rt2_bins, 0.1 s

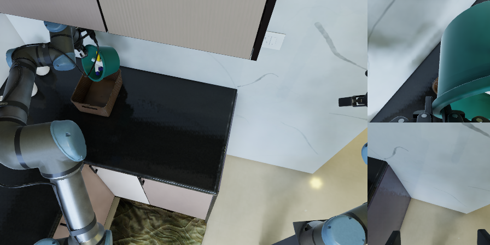R 382 -549 439, 48 -1 -88, -1 -100 0, 88. L 839 425 265, 40 -4 -92, -84 -42 -35, 14. Camera -101 50 1274, 47 -3 -88, -7 -100 0

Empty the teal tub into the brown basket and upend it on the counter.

0 128 128 128 128 128 128 0 128 128 128 128 128 128 254
